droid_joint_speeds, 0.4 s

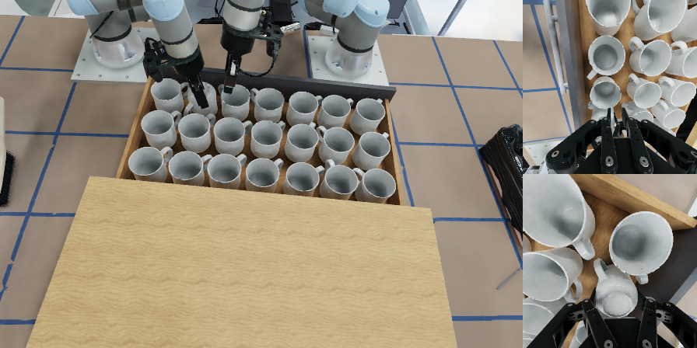R joints 111 -102 141 -130 -80 94, 232 -91 83, -6 16 -98, -96 -29 1, 73. L joints -128 -84 -127 -47 87 -126, 261 -14 157, 12 -16 -98, 99 -4 13, 26. Camera 878 14 795, -49 7 -87, 2 100 7

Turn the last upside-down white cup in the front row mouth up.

[0.00, -0.12, -0.10, 0.22, 0.00, 0.00, 0.62, -0.09, 0.14, -0.22, 0.45, 0.03, -0.15, 0.71]
